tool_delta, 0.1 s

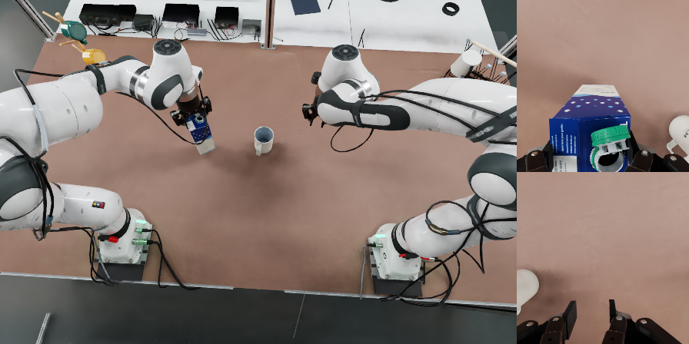R 231 906 561, 0 100 0, 98 0 -21, 40. L -224 885 551, 1 100 0, 88 0 47, 70. Camera 1117, 1 93 37, 100 -1 0

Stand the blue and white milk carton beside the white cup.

R500500500500500500499 L470593513501500499460
